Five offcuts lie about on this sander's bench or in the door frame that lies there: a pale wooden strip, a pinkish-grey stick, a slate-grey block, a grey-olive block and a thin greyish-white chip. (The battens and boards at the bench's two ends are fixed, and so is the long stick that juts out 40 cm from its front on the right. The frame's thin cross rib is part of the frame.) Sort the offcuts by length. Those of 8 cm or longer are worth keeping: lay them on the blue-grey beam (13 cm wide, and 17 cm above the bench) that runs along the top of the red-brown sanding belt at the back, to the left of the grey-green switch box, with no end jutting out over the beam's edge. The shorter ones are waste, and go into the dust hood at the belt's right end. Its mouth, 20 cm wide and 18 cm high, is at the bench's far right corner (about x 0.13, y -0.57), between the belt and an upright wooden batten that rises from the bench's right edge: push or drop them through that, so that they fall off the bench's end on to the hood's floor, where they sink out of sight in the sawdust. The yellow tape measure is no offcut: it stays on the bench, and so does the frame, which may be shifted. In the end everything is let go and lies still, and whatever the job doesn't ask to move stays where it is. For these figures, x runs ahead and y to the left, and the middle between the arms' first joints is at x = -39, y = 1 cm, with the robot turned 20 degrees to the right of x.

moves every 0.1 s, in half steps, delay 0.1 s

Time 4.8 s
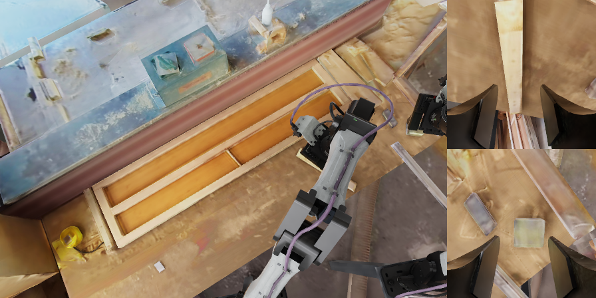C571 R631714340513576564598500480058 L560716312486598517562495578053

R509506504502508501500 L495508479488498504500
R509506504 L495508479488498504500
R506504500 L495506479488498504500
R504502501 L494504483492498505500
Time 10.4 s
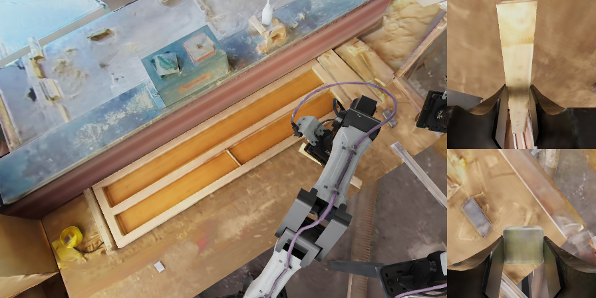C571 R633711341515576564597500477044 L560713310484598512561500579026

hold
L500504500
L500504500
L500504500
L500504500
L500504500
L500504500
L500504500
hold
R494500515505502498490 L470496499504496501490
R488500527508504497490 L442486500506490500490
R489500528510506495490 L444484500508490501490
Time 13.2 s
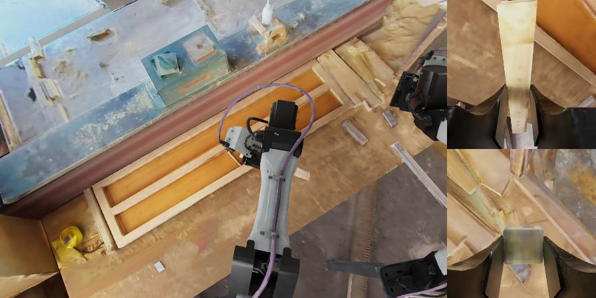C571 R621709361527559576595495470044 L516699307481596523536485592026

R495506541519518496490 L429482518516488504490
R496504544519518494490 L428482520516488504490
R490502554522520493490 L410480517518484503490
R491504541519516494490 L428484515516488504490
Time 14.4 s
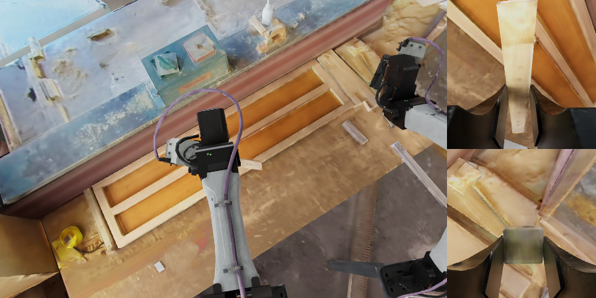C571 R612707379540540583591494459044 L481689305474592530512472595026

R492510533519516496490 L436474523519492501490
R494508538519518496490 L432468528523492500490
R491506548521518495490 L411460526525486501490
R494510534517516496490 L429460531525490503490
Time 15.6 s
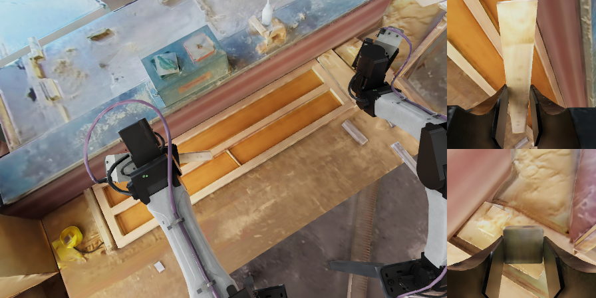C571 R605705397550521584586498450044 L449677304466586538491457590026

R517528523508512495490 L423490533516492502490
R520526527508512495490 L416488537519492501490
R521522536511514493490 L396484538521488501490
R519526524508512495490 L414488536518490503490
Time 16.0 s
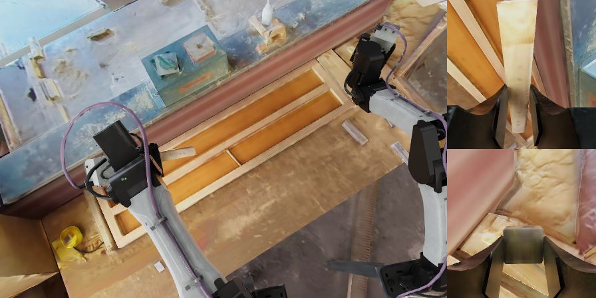C571 R605705403551516584585499448044 L439675305464585539485453587026

R530532518504512495490 L417490539518492503490
R539532515503510497490 L414492542518490503490
R545532521503510497490 L392490543521486501490
R542534514501510496490 L412496535518488503490
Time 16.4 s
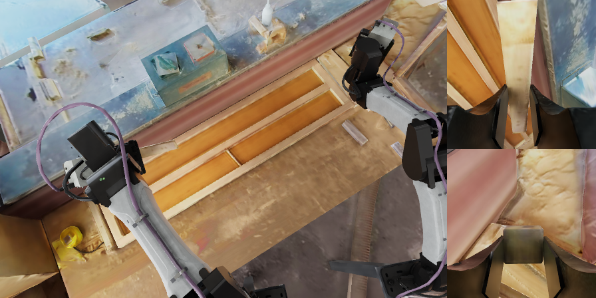C571 R607704406553513584584499446044 L428673307461582541480449584026

R539538515501508496490 L414500536519488501490
R537542516499506497490 L410500541519486501490
R536540522 L390496548523482502490
R530542516 L411504537519486501490
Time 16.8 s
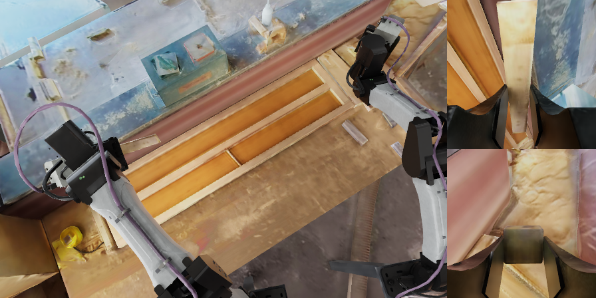C571 R611704409556511582583500444044 L417671310457580543476445580026

R534546513 L414510534518484498490
R534554513493502497490 L409506538520484499490
R536556518493502497490 L393502545522482500490
R530560511491502496490 L416514530517484496490
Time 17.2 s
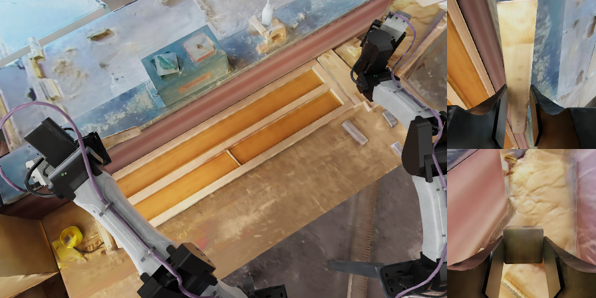C571 R615702412557509582582502443044 L407670313454577544472440575026

R531562509491502496490 L429530524513486494490
R528560511491500496490 L440538524511488493490
R525558512491500496490 L436534529513488494490
R526558510490500498490 L437536525512490496490
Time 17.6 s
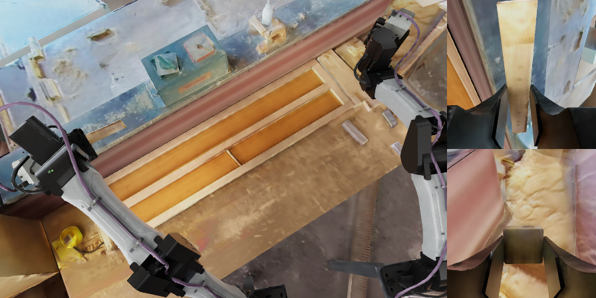C571 R619703414557508582582502443044 L398671316451575545468437571026

R522558504490500498490 L451534518510492495490
R520558503490500498490 L462536516508494495490
R518558504490500498490 L468534518510494497490
R519558507490502498490 L470536518510496497490
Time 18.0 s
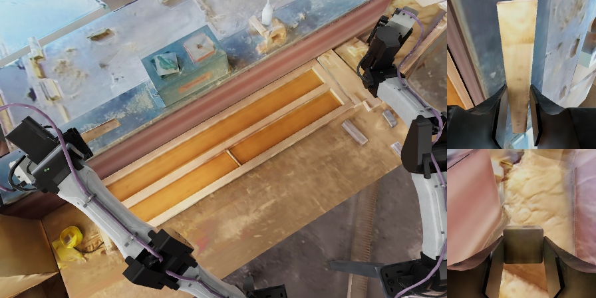C571 R621703416557508582582502443044 L394674317451575544465436569026

R519560505490502498490 L469540520510496497490
R522560504490502498490 L468542522509496499490
R523562502488502498490 L466540523510496502490
R520560503490502498490 L466542523510496502490
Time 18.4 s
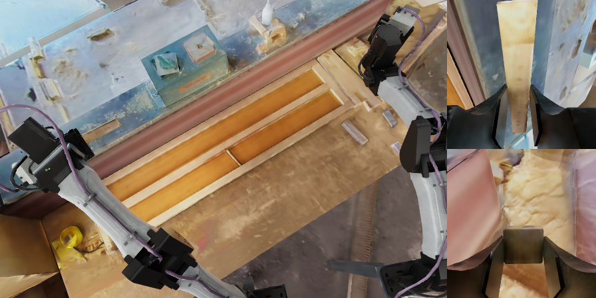C571 R622703417557507582582502443044 L394677318452576544464437569026

R517560500490500498490 L466532521510496502490
R511560498490500498490 L468520522512496502490
R510560497490500498490 L468516522511496504490
R510560497490500498490 L469516520511498504490
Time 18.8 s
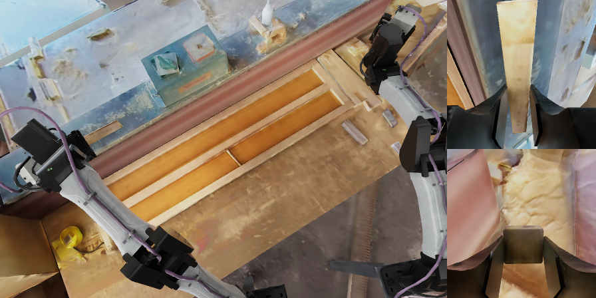C571 R623703418557507582582502443044 L394679318452576543463438569026

R510560495490502498490 L469518520510498502490
R510554495490502498490 L471518519510498502490
R508536497494502498490 L472518517508498501490
R505514498 L476510512507498503490
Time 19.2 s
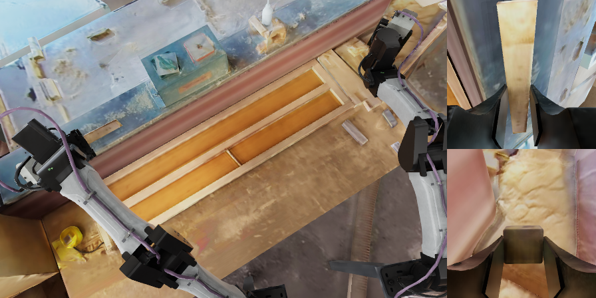C571 R624711417557511581582499443044 L392681319452576544462437568026

L482496508507498505490
R500494500 L490494505
R500494500 L497498503
R500494500
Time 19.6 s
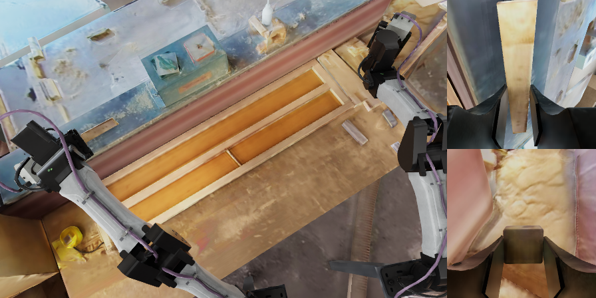C571 R625712417557511581582498443044 L390680321450573547463434565026

R500494500 L503504499
R497494501 L503506497
R499494502 L503506497
R499494502 L503504497
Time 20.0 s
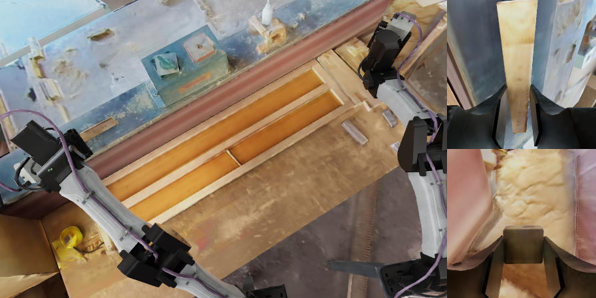C571 R625712417557511581582498443044 L390681321450573546463434565026

R499494502
R497494501
R499494502
R497494501
R499494502
R497494501502500501514 L499492502500500500518
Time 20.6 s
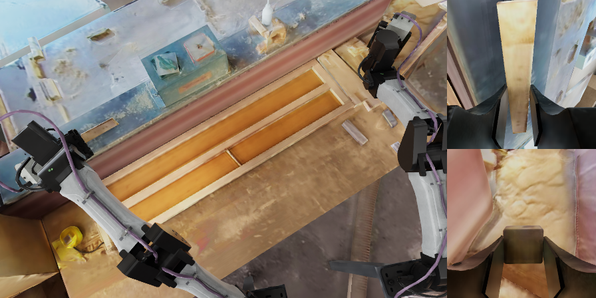C571 R625712417557511581582498443044 L390681320451574546463434565026

R497494501500500500514 L498488506500500500518
R500492500500500500513 L496484509500500500516
R500492500 L499492508
R476488484500498500500 L515484493493502495500
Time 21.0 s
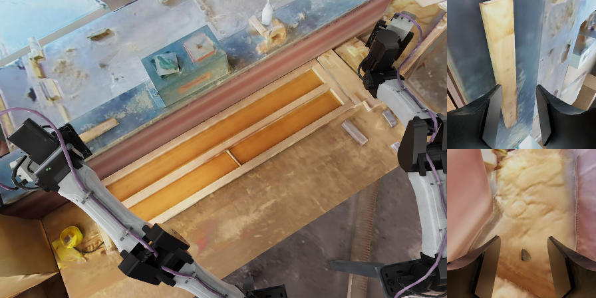C571 R625711417557511581582498443057 L388677322448571548465431563042

R454486468 L530470477491504495500
R437482451497496501500 L544462457488510498500
R419446448504496501500 L552458443486516503500
R413410452514496503500 L557442428485522507500
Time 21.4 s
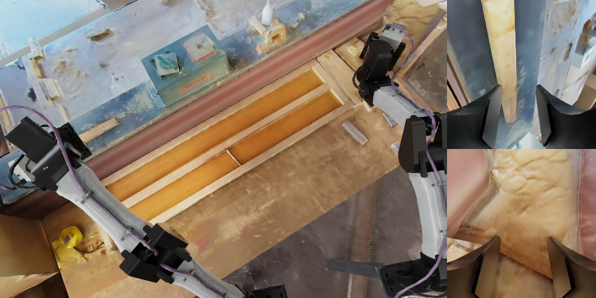C571 R619720410555517582583493445057 L391678319453575545463436568042

R438414466514498503500 L541428443491518512500
R452428458509498504500 L535434443493522519500
R458444446505494504500 L541468436487526517500
R458452431499492504500 L545490427484530515500
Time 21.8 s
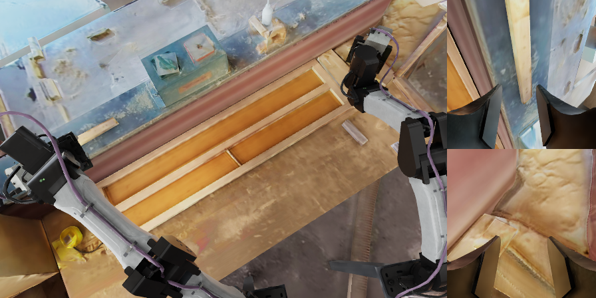C571 R607715405550515585586494450057 L396673311454576545470438573042

R468444449505494504500 L525472450493526519500
R461438451504486506500 L523468451493530523500
R459444444502476507500 L527472446492534527500
R464454437495474507500 L533480442490534526500
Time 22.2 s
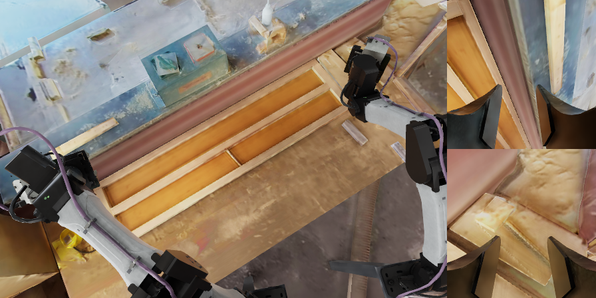C571 R603714394545520587589490456057 L402678300458579544481445581042

R464452442495468507500 L532484437489536528500
R463454445495466507500 L530488439489538528500
R467462447495466507500 L529490445490536526500
R467468445492464505494 L528498444489538528500
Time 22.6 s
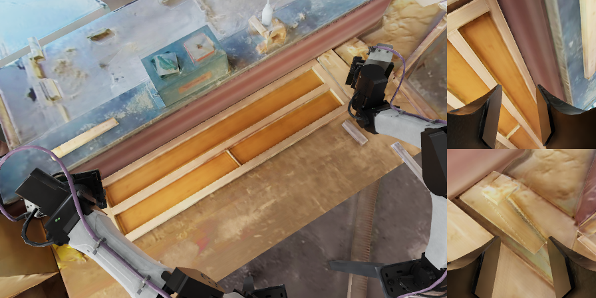C571 R600713385533527591595490469057 L408682289460580544495450587042

R468470443490462505494 L530504443489540528500
R472472444490464503500 L529504447489538528500
R473472441489464502500 L526504448489538528500
R477478436487462501500 L525508450487540529500
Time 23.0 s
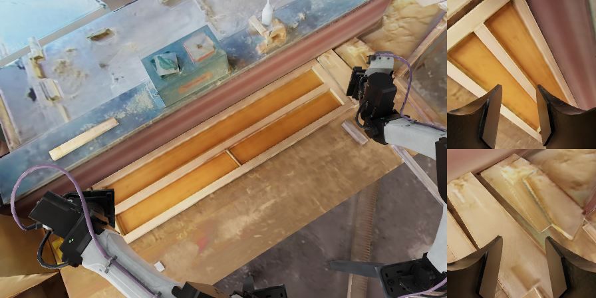C571 R595711377516532593599491486051 L414689279461581544512457589042

R483486438485466501500 L525508452488538527500
R482490433483464500500 L525512450488538527500
R481498426478462500500 L526514448488540527500
R481502425478466500500 L525512452488538525500
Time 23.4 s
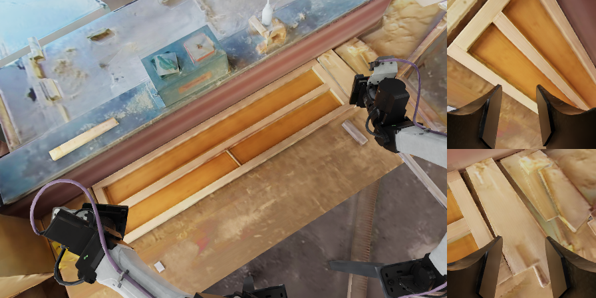C571 R592710369500537593600491503051 L419696270463582544528465589042

R482504423478464500495 L523514451488538525500
R479506419477462500495 L524516449488540527500
R483508421477464498500 L525516452488538525500
R482510418477464498500 L525518452486540525500
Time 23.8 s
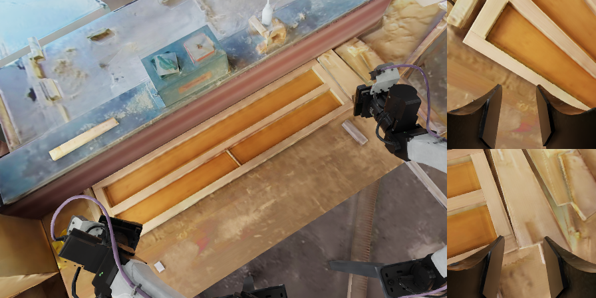C571 R590709361487543590598492518047 L424702262464583543541472587042

R479514415477462500500 L523520451486540527500
R482516416477464500500 L522520453486538525500
R484522419475464499500 L523520451486538525500
R484524423477466500500 L518516458489536524500
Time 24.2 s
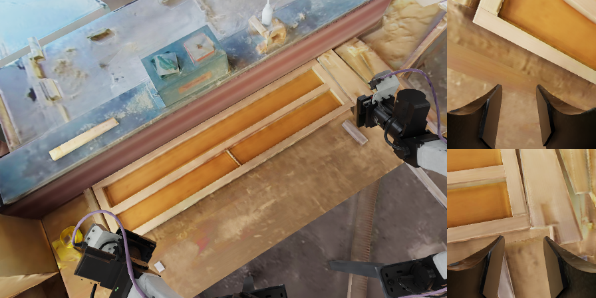C571 R588710353473549583594494534047 L429709253465584542555482581042

R485526426478470500500 L517514461490534522500
R486524429478474500500 L511508470490530520500
R492516441483480500500 L504498482494524517500
R493510450487484499500 L503496486496522516500
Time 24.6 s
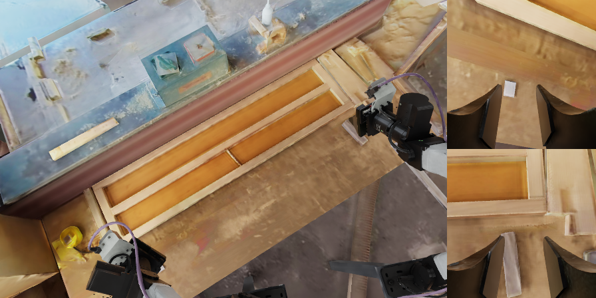C571 R586714346462555575588497547047 L433714246466584541566490574042

R496510454487486499500 L502496488496520516500
R496512454487488501500 L507498488497518514500
R498510454487488501500 L506496489498516512500
R499510457487490501500 L504496489498514512500
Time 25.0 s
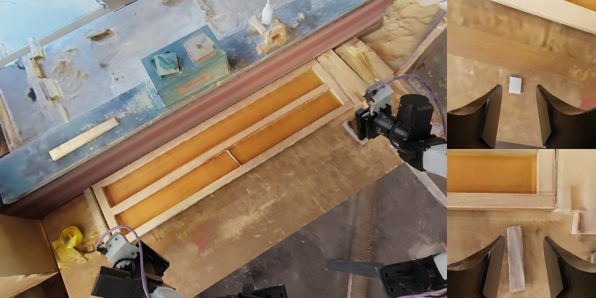C571 R585715344459556572586497551047 L434716243465584542570494571042

R499510457487490499500 L504496491498514510500
R499510457489490500500 L505496491498514510500
R499510457489490500500 L503494493498514510500
R500506460489494502500 L501490496499512508500
